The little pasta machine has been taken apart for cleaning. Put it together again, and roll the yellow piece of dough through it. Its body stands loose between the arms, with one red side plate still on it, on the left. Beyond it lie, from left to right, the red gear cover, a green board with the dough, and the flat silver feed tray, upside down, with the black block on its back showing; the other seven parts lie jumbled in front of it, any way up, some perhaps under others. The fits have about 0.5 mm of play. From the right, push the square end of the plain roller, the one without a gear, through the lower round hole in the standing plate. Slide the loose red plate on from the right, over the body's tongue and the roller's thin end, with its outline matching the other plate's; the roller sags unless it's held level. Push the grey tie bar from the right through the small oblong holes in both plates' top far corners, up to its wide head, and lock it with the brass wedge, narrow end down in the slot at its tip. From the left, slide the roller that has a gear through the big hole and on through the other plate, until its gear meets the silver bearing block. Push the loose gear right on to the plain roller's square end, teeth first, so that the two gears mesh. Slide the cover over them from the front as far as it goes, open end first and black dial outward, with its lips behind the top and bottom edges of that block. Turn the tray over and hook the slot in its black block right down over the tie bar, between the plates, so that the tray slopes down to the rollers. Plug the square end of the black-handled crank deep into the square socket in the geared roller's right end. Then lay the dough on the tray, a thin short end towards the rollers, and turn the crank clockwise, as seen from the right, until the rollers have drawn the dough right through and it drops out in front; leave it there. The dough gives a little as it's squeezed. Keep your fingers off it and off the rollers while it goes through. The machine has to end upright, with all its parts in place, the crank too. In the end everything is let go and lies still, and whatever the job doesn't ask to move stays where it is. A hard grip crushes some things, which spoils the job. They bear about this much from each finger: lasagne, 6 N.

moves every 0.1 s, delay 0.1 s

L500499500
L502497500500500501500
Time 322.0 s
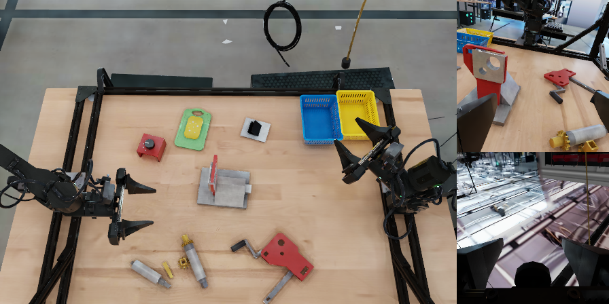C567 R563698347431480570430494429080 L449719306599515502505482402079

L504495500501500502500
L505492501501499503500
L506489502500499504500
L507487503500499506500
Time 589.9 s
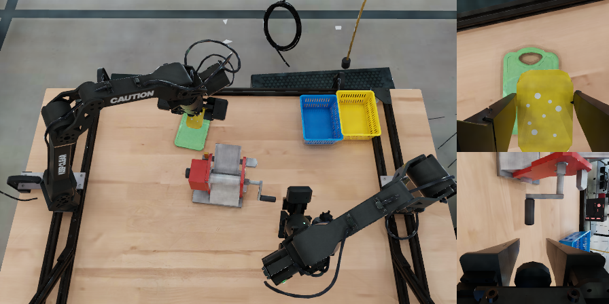C567 R529732311482569571508430570035 L472730378503593537598504482046

L525436463524491493500
L521435460524493489500
L516439461522495487500
L510450468517496487500
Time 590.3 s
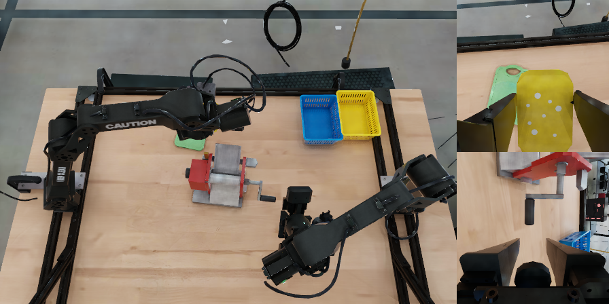C567 R529732311482569571508430570035 L483705363507575566600497492046

L505468479510498491500
L501487493504499496500
L500497499
hold
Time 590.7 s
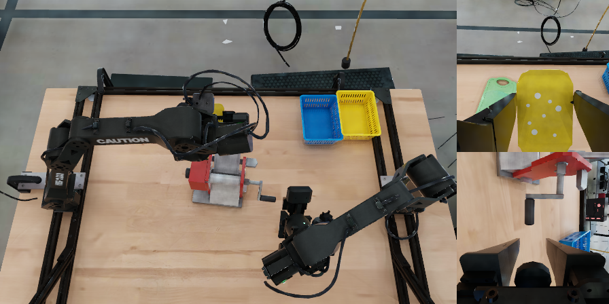C567 R529732311482569571508430570035 L485694356513564576599488493046

hold
hold
L507515490502500503500
L519548467509501507500
L525574448515502509500
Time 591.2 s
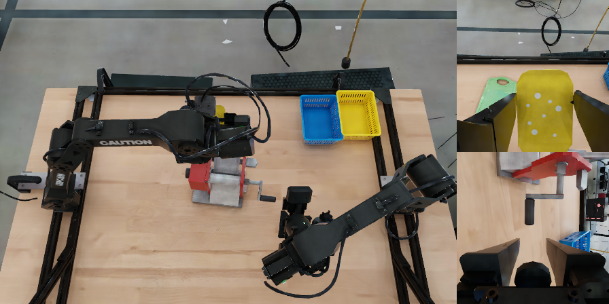C567 R529732311482569571508430570035 L487699353511562577599491493046

L517565453514503507500
L506529478507502503500
L501505497
L500499502
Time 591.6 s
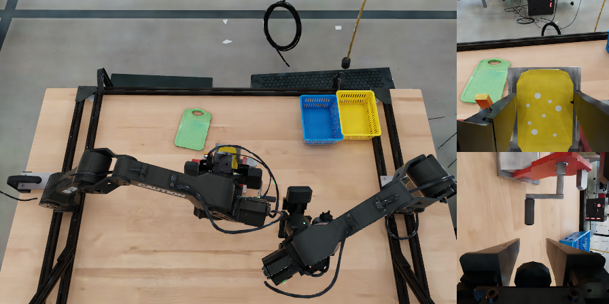C567 R529732311482569571508430570035 L492718339510551585599500489046

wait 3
L500500500
L500501499
L501502500
L500502499499500500500
L500502499
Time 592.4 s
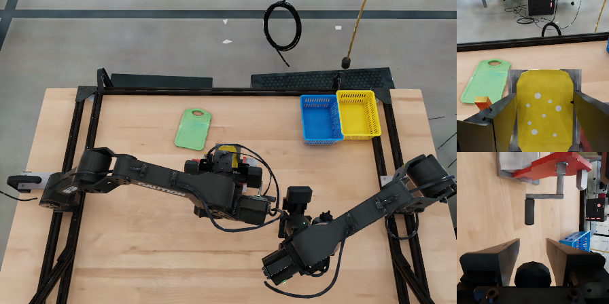C567 R529732311482569571508430570035 L492718340510551585599500489046

L500503499
L500502500499500500500
L501502499
L500502499
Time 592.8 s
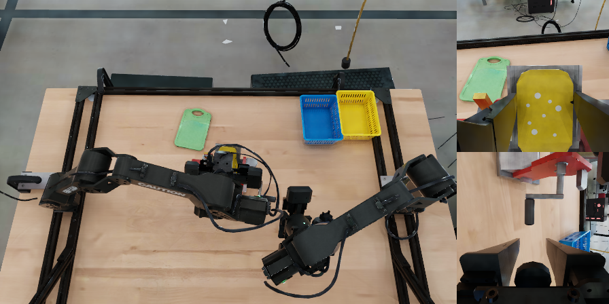C567 R529732311482569571508430570035 L492719339510552585599500489046

L500502499499500500500
L500503499
L500502499
L501501499499500499500
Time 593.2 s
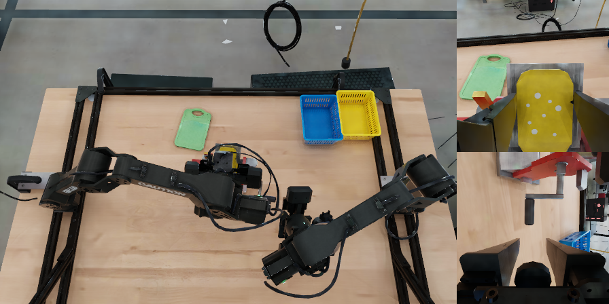C567 R529732311482569571508430570035 L492720339509553584599500489046

L501502499
hold
hold
hold
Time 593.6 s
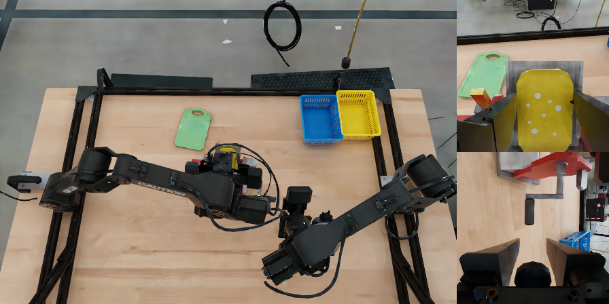C567 R529732311482569571508430570035 L492720339510554584599499489046

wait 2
L500501499499500501506
L500500499499500500506
L500500500500500500505
hold
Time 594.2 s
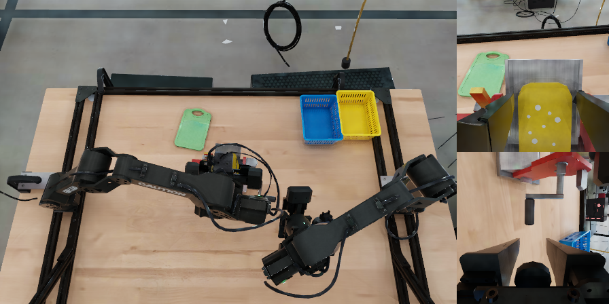C567 R529732311482569571508430570035 L492721339510555583599499489051

hold
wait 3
L498491490499500499500
L497482480499500498500
L496473480498500494500
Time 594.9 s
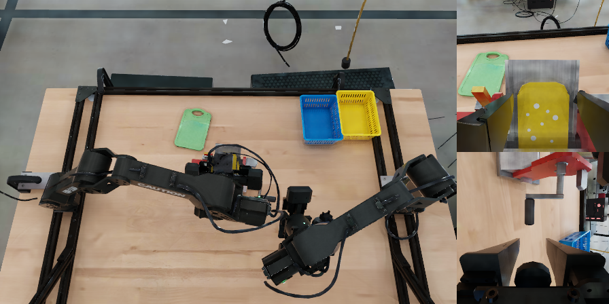C567 R529732311482569571508430570035 L492718337510555583599498489051

L497470487498500490500
L499481494498500493500
L500493498
hold
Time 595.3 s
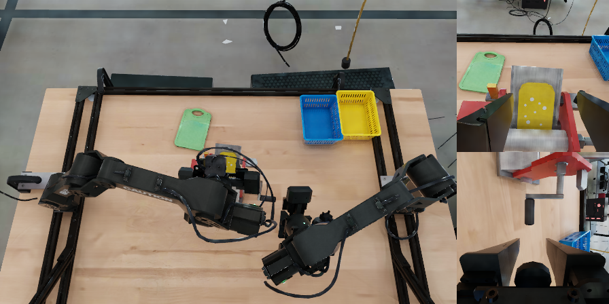C567 R529732311482569571508430570035 L492709331516555582599488489051

hold
hold
L499501500
L498500500499502501500
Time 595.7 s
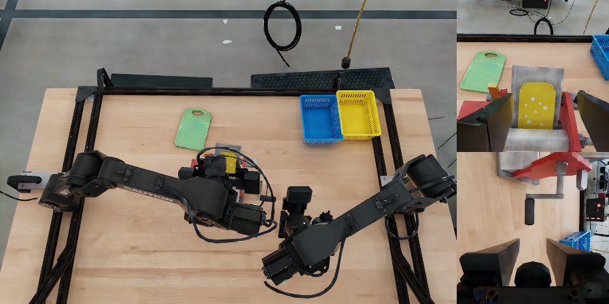C567 R529732311482569571508430570035 L492709331515556582599489489051

L496499499497504503500
L494499496496507504500
L492499495494509505500
L491499494493512506500
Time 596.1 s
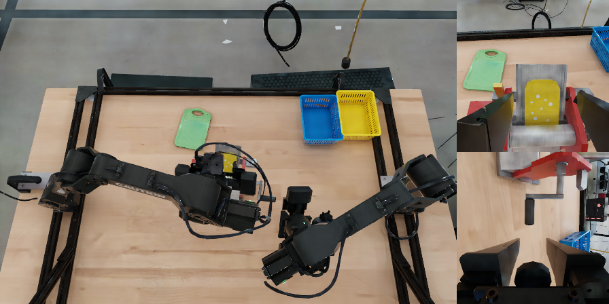C567 R529732311482569571508430570035 L490709331518560578598493483051

L490498493493514506500
L489498492494516506500
L488499492494518506500
L488498490494521505500
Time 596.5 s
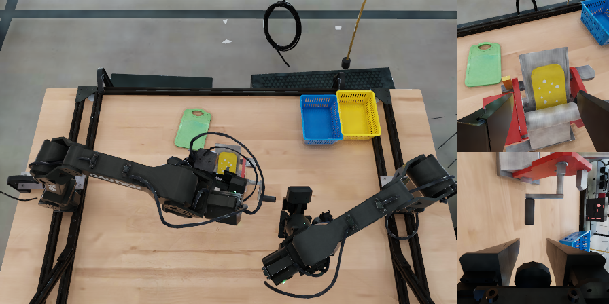C567 R529732311482569571508430570035 L485708328527569567593498465051

L488498489495523504500
L488498488496524503500
L487498488497524502500
L487498488499525501500
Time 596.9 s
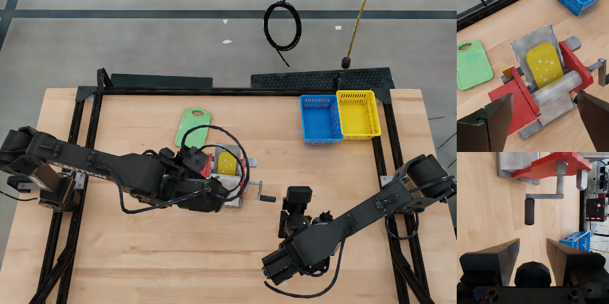C567 R529732311482569571508430570035 L481707324541575551578499437051

L488498488500525499500
L489498489501523498500
L489498489502521497500
L490499490503519496500
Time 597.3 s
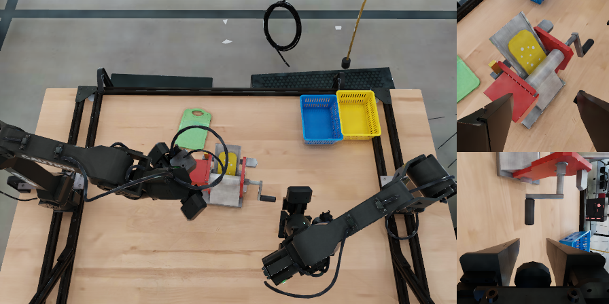C567 R529732311482569571508430570035 L476707319556575534553498415051

L491499491503517496500
L493499493503514497500
L495499495502510498500
L497500497502506499500
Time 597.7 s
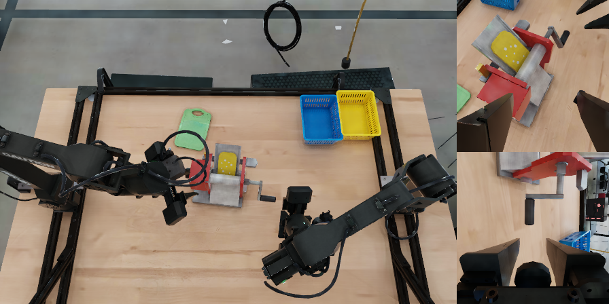C567 R529732311482569571508430570035 L473706316566572523533500406051

L498500498
hold
hold
hold
